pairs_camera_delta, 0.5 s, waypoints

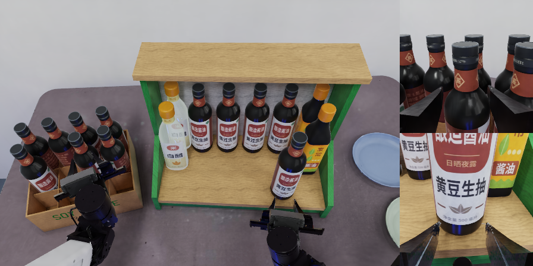R 221 182 821, 17 -60 78, 99 9 -14, 46. L -293 67 794, -45 -69 57, 89 -38 25, 46. Camera 871, -5 -60 -80

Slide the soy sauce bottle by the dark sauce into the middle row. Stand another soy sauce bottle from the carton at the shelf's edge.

R: position x=+2 y=-33 z=+26 rotation rx=+0.2 ry=-0.6 rz=-0.8 grip=-1 | L: position x=-17 y=-35 z=+24 rotation rx=+1.0 ry=+0.8 rz=+0.4 grip=-36
